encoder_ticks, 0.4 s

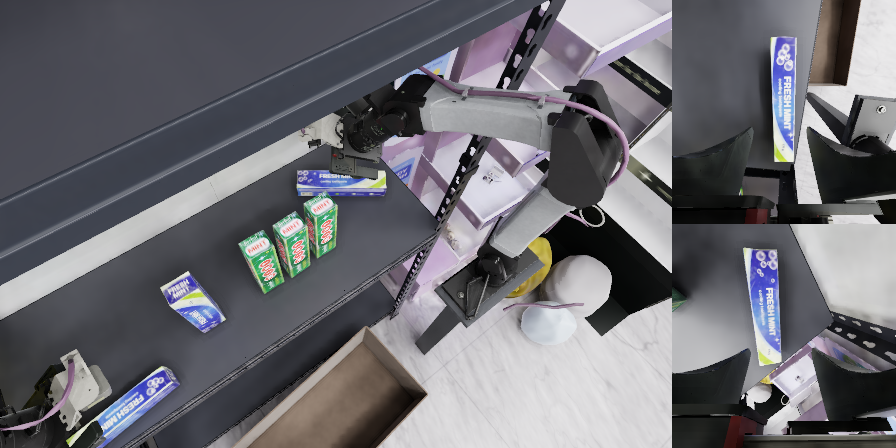R joints 20 87 65 -37 -1 -37, 339 -295 117, 47 20 -86, 77 -56 30, 83. L joints -2 66 48 -65 30 80, 185 338 99, 9 -51 -86, -99 -11 -4, 72. Camera -60 40 795, 38 -27 -88, -58 -81 0
2278,3036,2786,1623,2034,1622,83,2025,2794,2594,1306,2393,2963,72

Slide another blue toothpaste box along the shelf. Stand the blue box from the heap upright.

2276,3071,2749,1644,2051,1618,84,2026,2795,2590,1295,2376,2968,73
